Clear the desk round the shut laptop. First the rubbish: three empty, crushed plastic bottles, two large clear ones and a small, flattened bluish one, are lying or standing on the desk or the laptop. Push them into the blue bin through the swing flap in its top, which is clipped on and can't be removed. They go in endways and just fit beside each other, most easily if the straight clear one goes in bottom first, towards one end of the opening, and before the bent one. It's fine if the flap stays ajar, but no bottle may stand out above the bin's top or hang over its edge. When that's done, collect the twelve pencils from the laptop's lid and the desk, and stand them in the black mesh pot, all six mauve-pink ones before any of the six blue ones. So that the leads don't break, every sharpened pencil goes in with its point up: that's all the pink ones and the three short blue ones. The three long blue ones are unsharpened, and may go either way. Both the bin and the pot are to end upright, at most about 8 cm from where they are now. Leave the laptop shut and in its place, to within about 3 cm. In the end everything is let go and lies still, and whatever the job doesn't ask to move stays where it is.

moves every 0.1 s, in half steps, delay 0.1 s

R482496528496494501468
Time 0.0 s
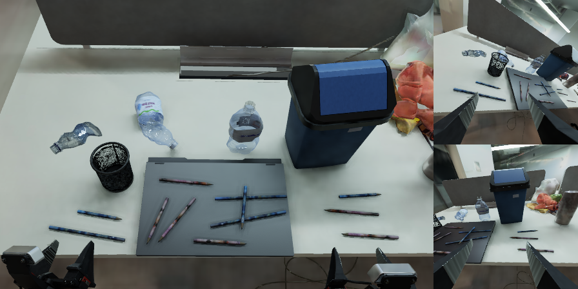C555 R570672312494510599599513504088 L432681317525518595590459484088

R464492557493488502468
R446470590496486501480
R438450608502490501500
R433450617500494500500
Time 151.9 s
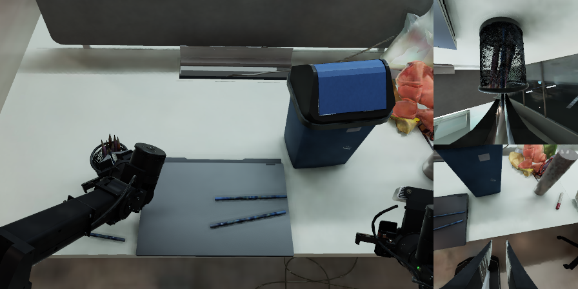C555 R586664319514575565598498481023 L443683371452548573415494448007

hold
hold
L502500501498500499523
L500500500498500499523
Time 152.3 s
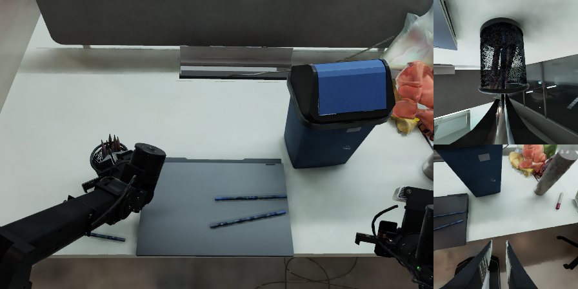C555 R586664319514575565598498481023 L443683371453549573414494449011

L500500500500500500516
hold
hold
hold
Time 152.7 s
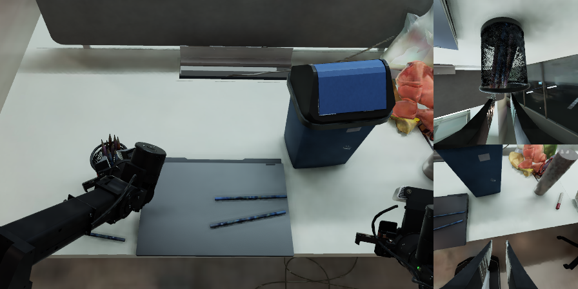C555 R586664319514575565598498481023 L443683371453549573414494449027

hold
L511480479
L524460460
L558466446501500471500
L582484445501500441500
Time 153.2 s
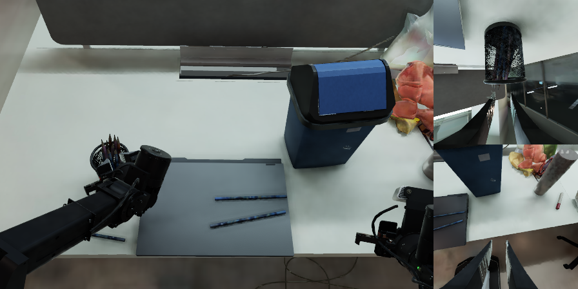C555 R586664319514575565598498481023 L449678366456551574414498449027

L600510449492494417500
L605524453486490409500
L605530453476480408500
L605530453469474409500
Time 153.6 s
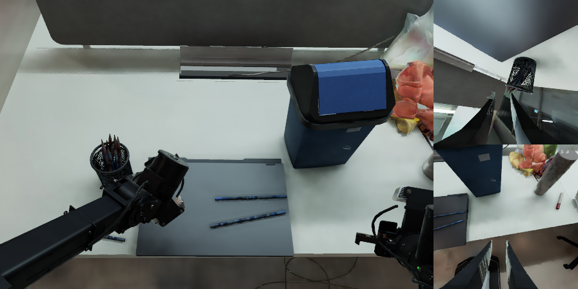C555 R586664319514575565598498481023 L467681357485572568427538444027

L604528455463466416500
L603534450455462421500
L601532450448456430500
L600528449444454435500
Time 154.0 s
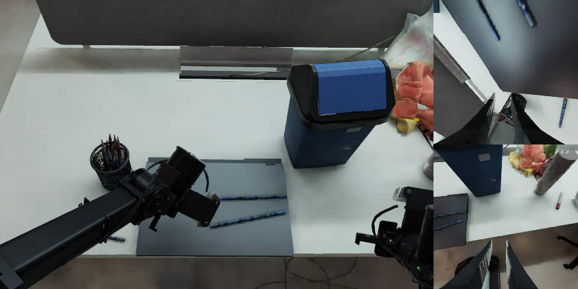C555 R586664319514575565598498481023 L483685351508586551460549423027

L597528450440450442500
L598526449434448446500
L590530452435450455500
L584532452434452463500
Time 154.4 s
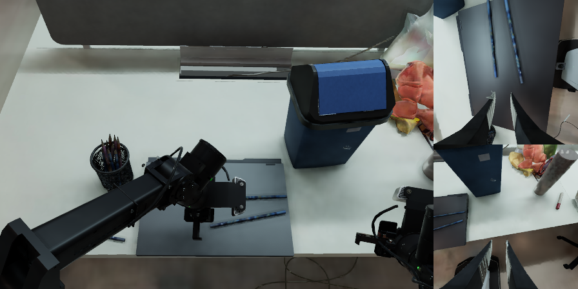C555 R586664319514575565598498481023 L501691344528593524502525403027

L553542467457470477500
L523550480479486489500
L508530494495496496500
L507510498
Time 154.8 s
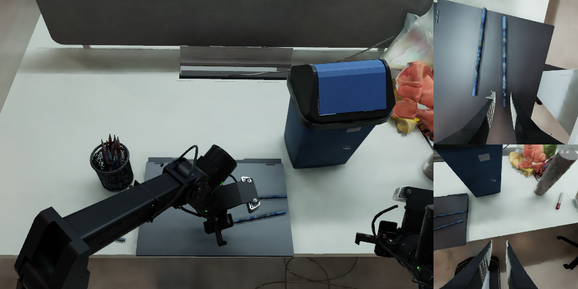C555 R586664319514575565598498481023 L508700339536593509521501402027

L507496498
L505496497
L503498497
L503498497
L503496497
L503498497
L503498497
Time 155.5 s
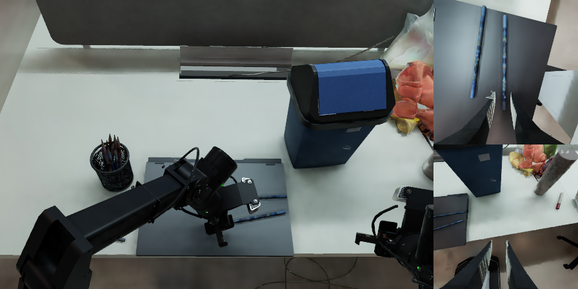C555 R586664319514575565598498481023 L509701339537592509521501402027

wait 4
L502504501
L504510501
L506514502
L508520503
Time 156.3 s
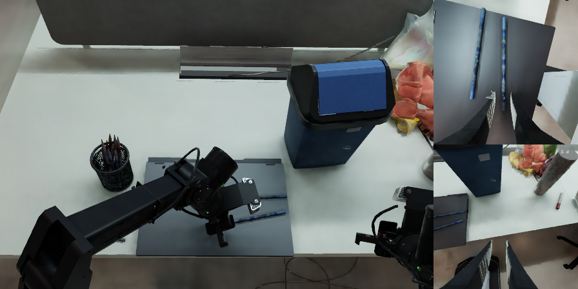C555 R586664319514575565598498481023 L510701339538592509521501402027

L506522500497498501500
L506522500
L506520502
L506518502
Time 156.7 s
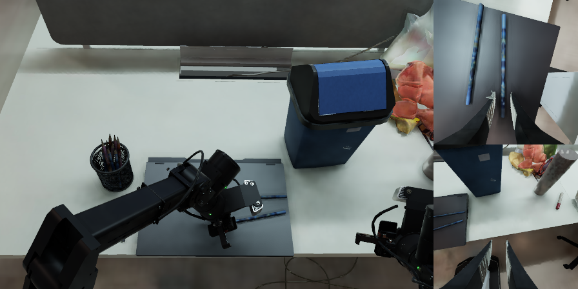C555 R586664319514575565598498481023 L511704339537592508521500402027

L504512501
L502508501
L500508500
L500508500
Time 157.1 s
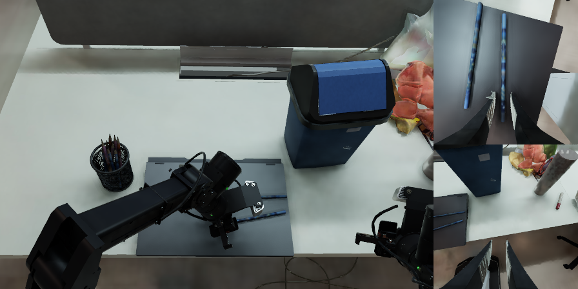C555 R586664319514575565598498481023 L511705340538592508522500402027

L500506500
L498506499
L498506499
L500500500
hold
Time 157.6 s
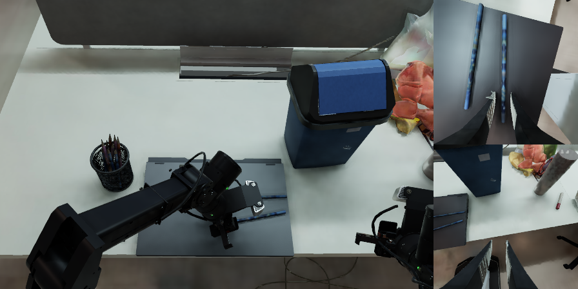C555 R586664319514575565598498481023 L512705340538592509522500402027

hold
hold
hold
L498500499500500500473
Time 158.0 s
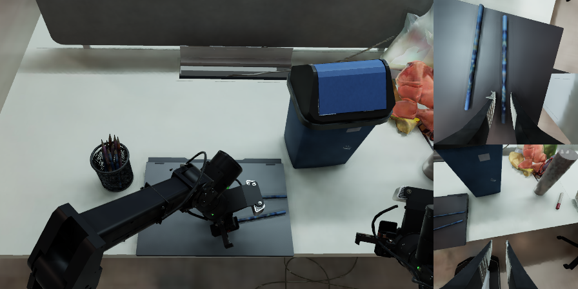C555 R586664319514575565598498481023 L512705340538592508522500402027

L498500499500500500473
L499500497500500500486
L499500497500500500495
L494468498502502501495
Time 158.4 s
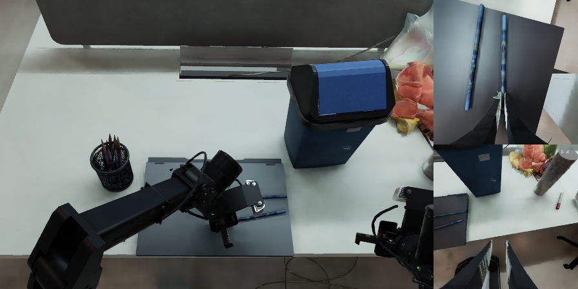C555 R586664319514575565598498481023 L512705340538592509522500402007

L492436499504502501495
L457412521525520513495
L428398545550536521495
L405402557561546533495
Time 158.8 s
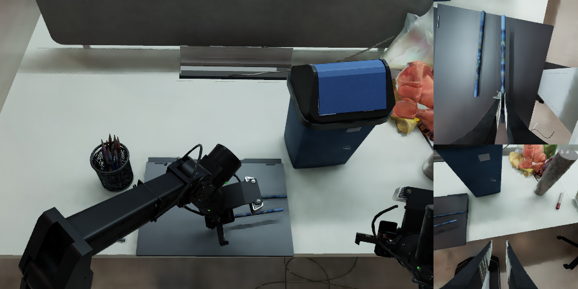C555 R586664319514575565598498481023 L506693341532593515510513401007

L397408562561548539495
L395410560554548546495
L396410558552546551495
L396408558546542558495
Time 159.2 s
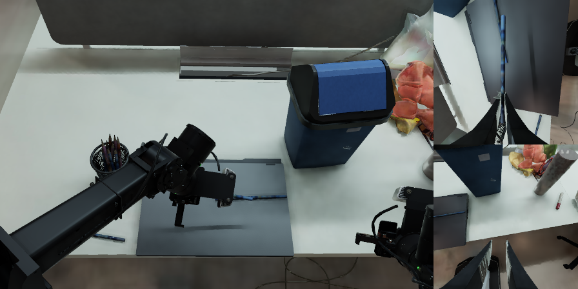C555 R586664319514575565598498481023 L489680351517592536480539410007

L399404556543542561495
L395406555536538567495
L395402555531534570495
L395402555526530572495
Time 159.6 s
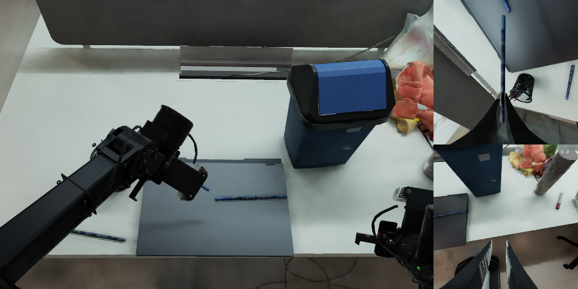C555 R586664319514575565598498481023 L469663361493582557438541433007

L392402552521526575495
L390410551514520578495
L388416551508516583495
L405448544501510572495
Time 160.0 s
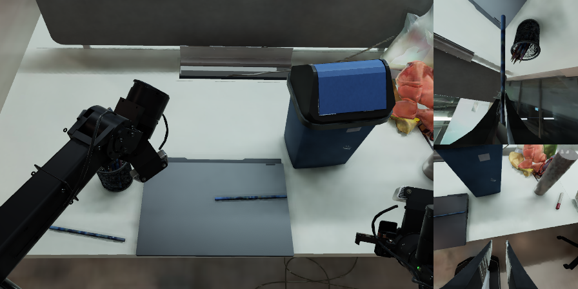C555 R586664319514575565598498481023 L453649370470569566418516445007

L425474536497506560495
L458484524499504534495
L484484511504502514495
L496486505505500504495
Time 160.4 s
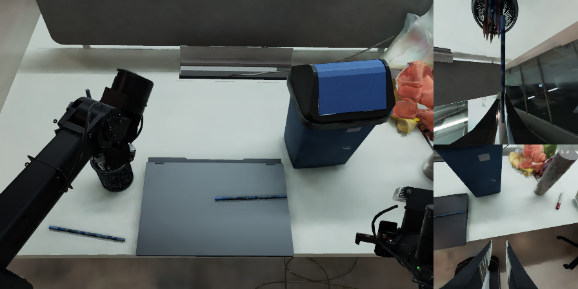C555 R586664319514575565598498481023 L441647375453559565415489449007

L495486503
L495486503
L495486503
L497488503
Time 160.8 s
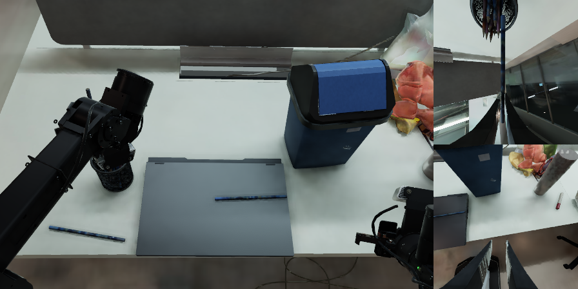C555 R586664319514575565598498481023 L440646376452558566415488449007

L497490501
L498492499
L498494499
L498496499
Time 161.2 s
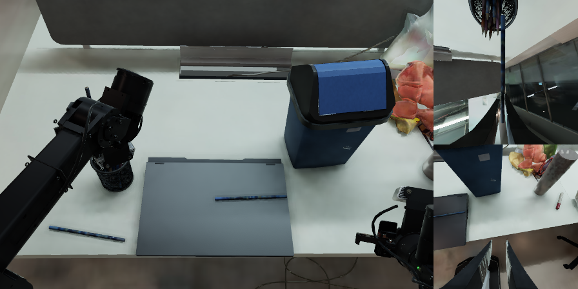C555 R586664319514575565598498481023 L440646376452558566415488448007

hold
hold
hold
hold
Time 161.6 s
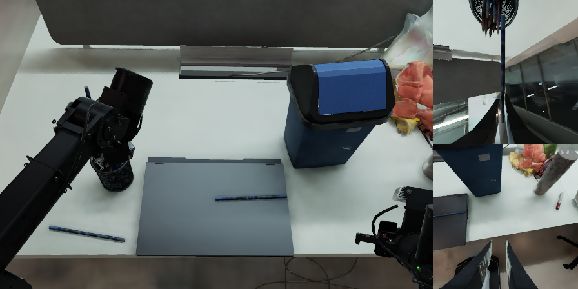C555 R586664319514575565598498481023 L440645376452557566415489448007

L500528500
L500556500
L501578503
L503584505
L504584506
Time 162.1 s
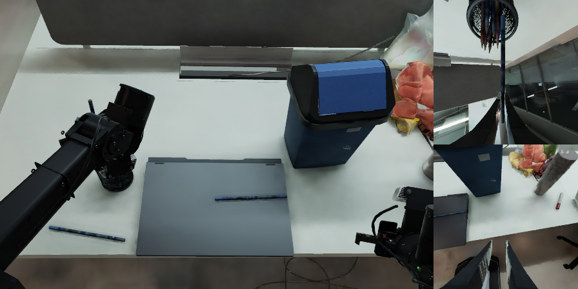C555 R586664319514575565598498481023 L440656375451558566415487448007

L504586506
L504572506
L506560508
L504538506
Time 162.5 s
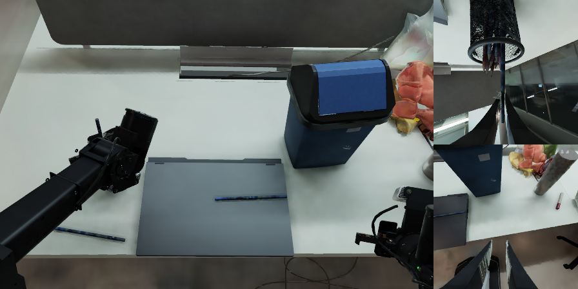C555 R586664319514575565598498481023 L440671376452557566415489448007

L503520503
L503508503
L504508501
L502508501
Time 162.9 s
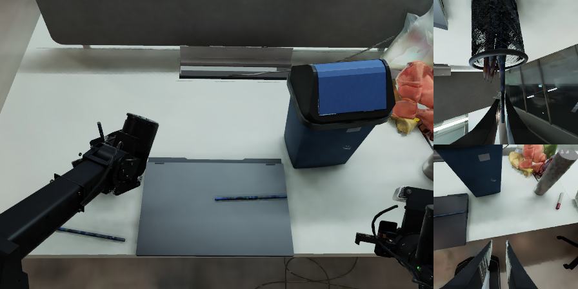C555 R586664319514575565598498481023 L440673376452557567415489448007

L502508501
L502508501
L502506501
L502504501
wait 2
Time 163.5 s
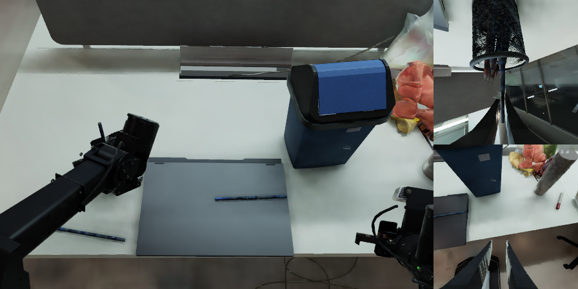C555 R586664319514575565598498481023 L440674376452557567415489448007

hold
hold
L500500500500500500523
L500500500500500500523
L500500500500500500517
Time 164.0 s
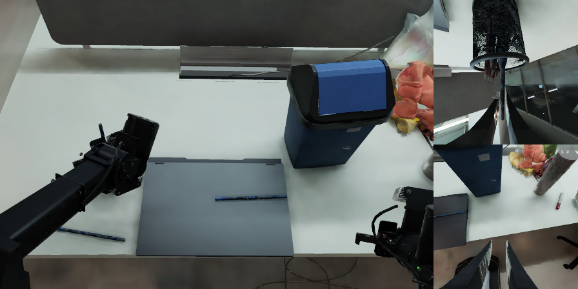C555 R586664319514575565598498481023 L440674376452557567415489448025

hold
hold
hold
hold
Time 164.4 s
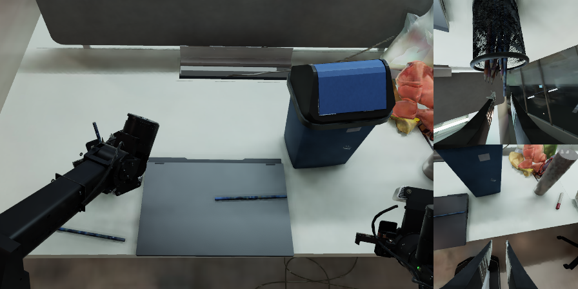C555 R586664319514575565598498481023 L440674376452557567415489448028

L513476479
L528452461499500497500
L569460452500498464500
L599480456500492432500
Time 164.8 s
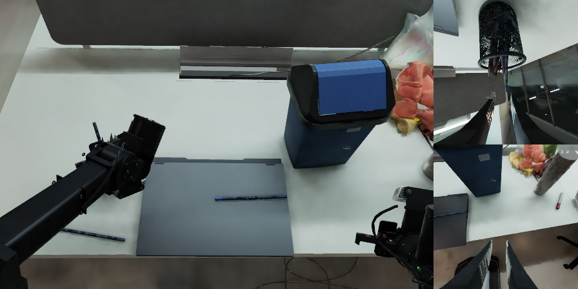C555 R586664319514575565598498481023 L445670372455560566414491450028

L622512459488484410500
L627526463480478404500
L626540464468468407500
L626546464461462411500
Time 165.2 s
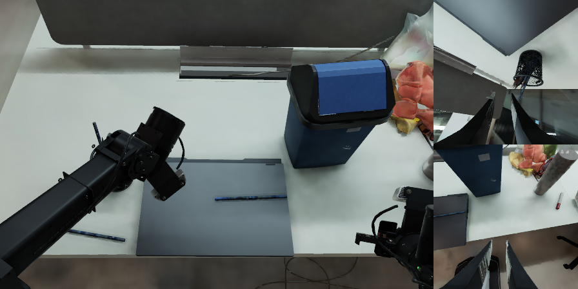C555 R586664319514575565598498481023 L469671366490582556429534438028

L625552462452456416500
L623556461447454421500
L620562463438450428500
L622562463433448435500
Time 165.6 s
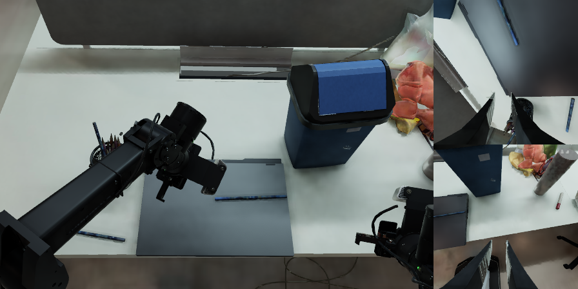C555 R586664319514575565598498481023 L488681362518592534464538415028

L616564463430448445500
L610562461429452453500
L570558473453470471500
L533556484475484485500
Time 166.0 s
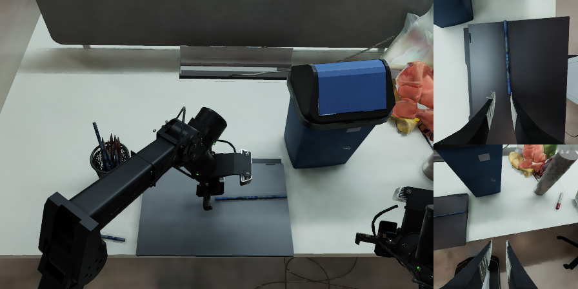C555 R586664319514575565598498481023 L509697356542591503503503400028

L510530495494494494500
L507508498
L506496500
L505494497
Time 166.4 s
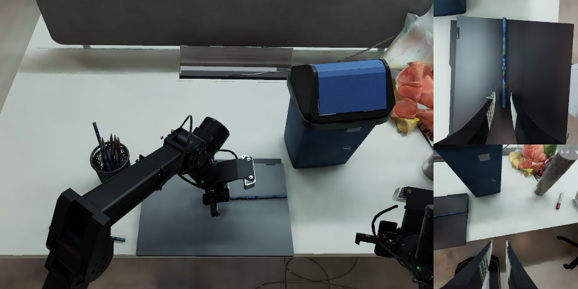C555 R586664319514575565598498481023 L510701355543590503505501400028

L503494497
L503494497
L503494497
L503496499
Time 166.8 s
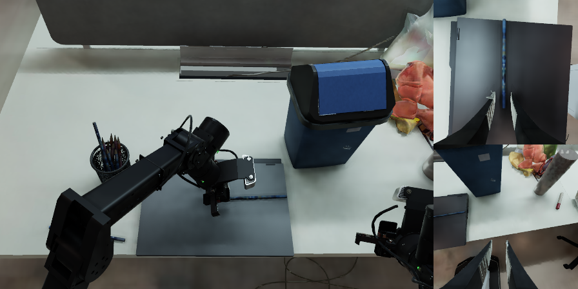C555 R586664319514575565598498481023 L510701355544590502505500400028

L501496498
hold
hold
L502496501
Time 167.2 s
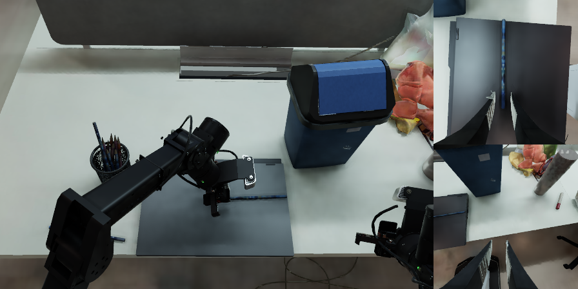C555 R586664319514575565598498481023 L510701355544590502505500400028

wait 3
L504504501
L506508500
L511514499
L511518499
L510522501
L508524501
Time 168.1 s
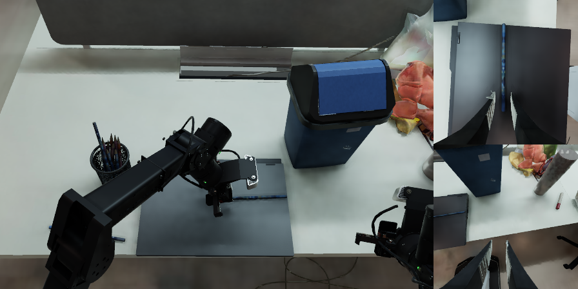C555 R586664319514575565598498481023 L512702355545589503505501400028

L510524501
L510524501
L508524501
L504518501
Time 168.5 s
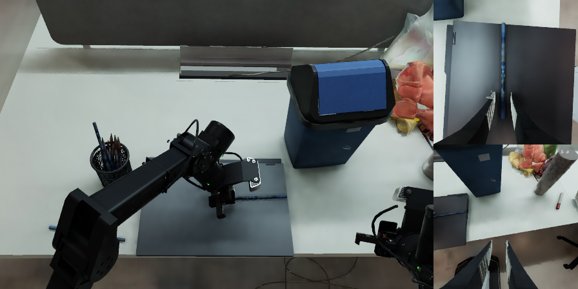C555 R586664319514575565598498481023 L514704355545589502505500400028

L502514501
L500512500
L500512500
L500512500
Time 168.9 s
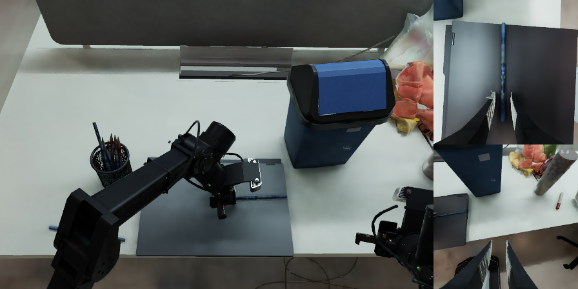C555 R586664319514575565598498481023 L514704355545589502505500400028

L499510502
L497508501
L498508499
L498508499
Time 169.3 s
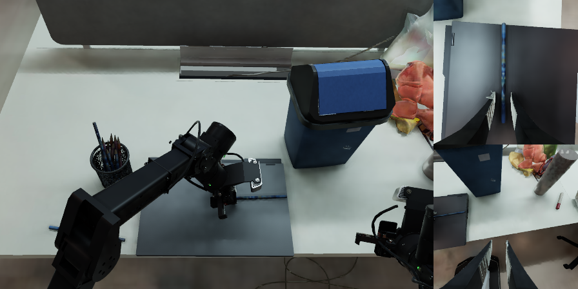C555 R586664319514575565598498481023 L514705355545589503505500400028

L496506499
L500500500500500500500
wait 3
L500500500500500500472
L500500500500500500472
L499500496498500499485
L497500495497500501495
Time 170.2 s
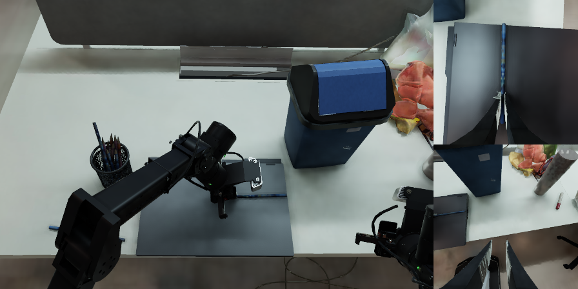C555 R586664319514575565598498481023 L515705356546589504505502400007

L495466496499502502495
L491434495502504501495
L456408512530522506495
L421392528556538510495
